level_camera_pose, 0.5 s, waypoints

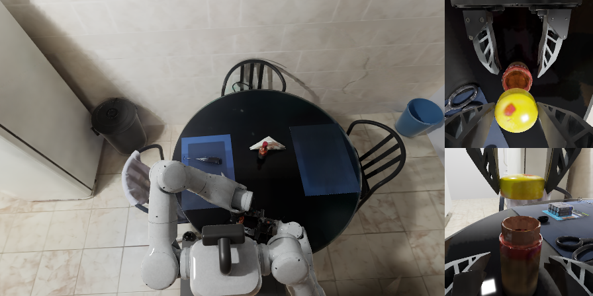R 72 1316 304, -94 21 28, 29 1 96, 61. L 41 1240 316, 0 100 0, -29 0 -96, 40. Camera 1356, -2 88 48, 100 2 0
R518829326406521528529501596061 L510810329500600500471500404040

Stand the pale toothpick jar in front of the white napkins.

R514829328406521529529500596062 L510810329500600500471500404028
